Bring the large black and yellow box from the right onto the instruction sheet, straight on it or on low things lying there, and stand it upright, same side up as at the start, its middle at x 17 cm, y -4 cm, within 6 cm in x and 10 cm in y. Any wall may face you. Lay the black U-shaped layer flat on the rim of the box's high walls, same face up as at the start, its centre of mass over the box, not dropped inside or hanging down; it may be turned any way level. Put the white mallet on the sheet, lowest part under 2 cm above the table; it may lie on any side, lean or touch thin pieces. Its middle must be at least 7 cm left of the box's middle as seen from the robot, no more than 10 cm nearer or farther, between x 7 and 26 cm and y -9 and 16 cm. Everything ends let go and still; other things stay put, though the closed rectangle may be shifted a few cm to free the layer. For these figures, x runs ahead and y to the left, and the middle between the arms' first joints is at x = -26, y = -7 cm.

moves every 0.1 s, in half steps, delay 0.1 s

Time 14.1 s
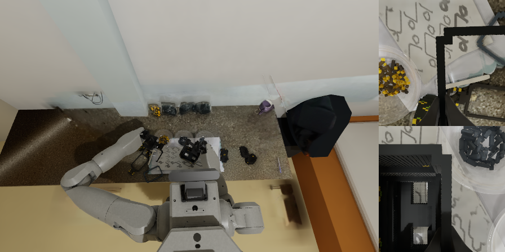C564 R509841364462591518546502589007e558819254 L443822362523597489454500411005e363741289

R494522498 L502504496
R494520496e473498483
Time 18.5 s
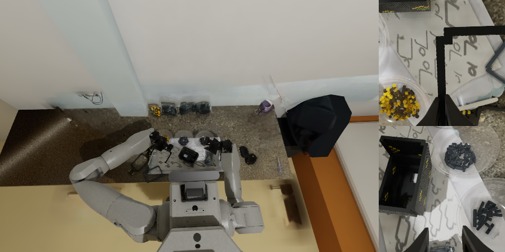C564 R533821365430568520529502596031e576818252 L460823362522597489456500410005e370746298

R570506507504498506500 L562502491e527530521
R544502500502494510500e562488497 L563504489
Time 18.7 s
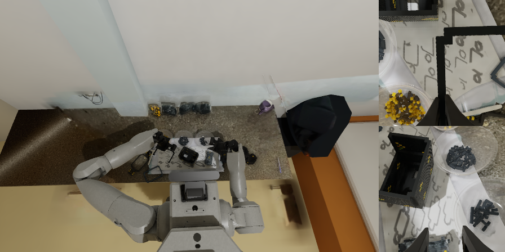C564 R546822368430567524531499595031e581818252 L469823361523597489454501411005e372749300

R534496494503486520500e574484497 L564506491
R568500497503486520500e580482500 L576500497
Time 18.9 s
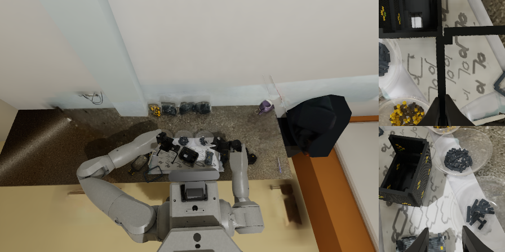C564 R542819365421558517523502597031e586816252 L473823360522597489455500411005e375751303

R572510507502498506500 L560500495
R552504502502496508500 L558502495500500498495
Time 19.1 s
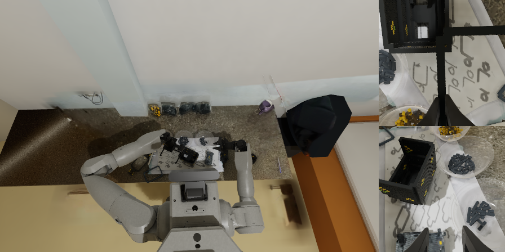C564 R555821368420557519524501597031e592815252 L481823360523597489453501411005e378752306

R542496496503488518500e558482501 L562504497
R558498499503488522500e574474503 L574504495
